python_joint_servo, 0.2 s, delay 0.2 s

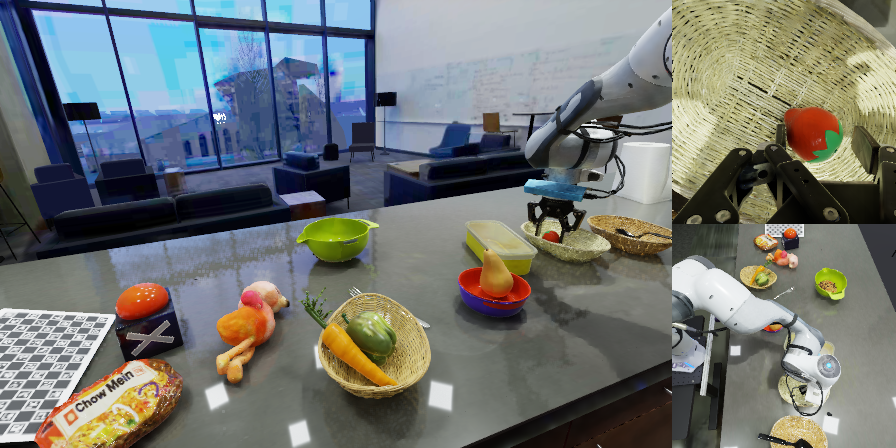R joints -5 31 -20 -102 16 131 37, 605 -263 27, 0 1 -100, 95 32 0, 58. Camera 2 608 421, 88 -31 -35, -35 -93 -5
arm.servo_j([-0.094, 0.547, -0.357, -1.774, 0.280, 2.287, 0.649])
arm.gripper.move(0.058)

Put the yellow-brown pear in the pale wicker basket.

arm.servo_j([-0.079, 0.495, -0.380, -1.749, 0.248, 2.207, 0.671])
